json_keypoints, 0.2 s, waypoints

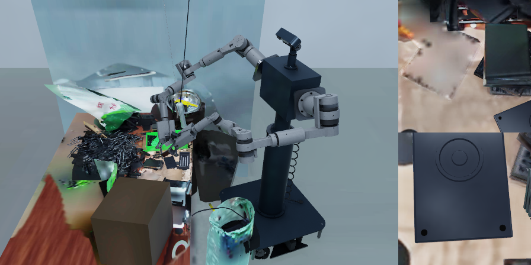R 557 -138 26, 7 53 -85, 99 -12 1, 69. L 607 -34 157, 69 -32 -65, -42 -91 -1, 79. Camera 946 1414 1274, -28 -78 -56, -94 34 0
{"right": {"points": [548.5, -201.1, 127.9, 512.5, -132.8, 25.8, 600.9, -143.2, 26.5]}, "left": {"points": [524.5, 4.1, 235.0, 586.6, -78.8, 156.8, 628.2, 11.1, 157.3]}}

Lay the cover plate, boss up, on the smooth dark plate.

{"right": {"points": [548.0, -200.7, 126.3, 512.3, -132.5, 24.0, 600.8, -143.1, 24.9]}, "left": {"points": [521.6, 2.9, 231.1, 582.4, -80.8, 152.2, 625.0, 10.3, 152.5]}}
